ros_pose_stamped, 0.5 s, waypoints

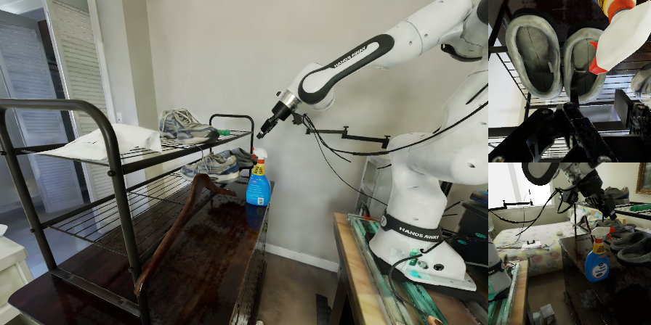R 523 -157 321, 60 0 -80, 1 100 1, 41. Camera 324 576 405, 34 -90 -28, -93 -36 4
pose: {position: {x: 0.5226, y: -0.1567, z: 0.3208}, orientation: {x: 0.008, y: 0.948, z: 0.003, w: 0.318}}
gripper: {position: 0.0411}

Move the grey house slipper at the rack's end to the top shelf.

pose: {position: {x: 0.5477, y: -0.2646, z: 0.2984}, orientation: {x: 0.025, y: 0.951, z: -0.008, w: 0.309}}
gripper: {position: 0.0409}
